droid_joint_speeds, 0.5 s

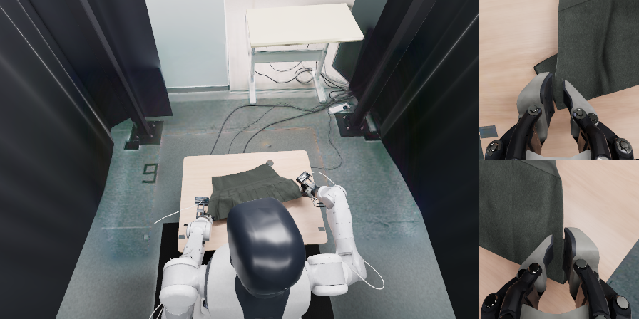R joints -84 -50 90 -92 -47 -35 57, 495 -320 81, 57 41 -71, 60 -80 2, 9. L joints 109 -81 -78 -124 85 9 -68, 371 207 80, 60 -4 -80, -8 -100 -1, 9. Camera -116 48 1390, 53 -2 -85, -6 -100 -1

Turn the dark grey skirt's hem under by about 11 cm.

[-0.01, -0.03, -0.03, 0.09, -0.08, -0.04, -0.09, 1.00, 0.01, -0.01, 0.01, 0.10, -0.02, -0.01, 0.07, 1.00]
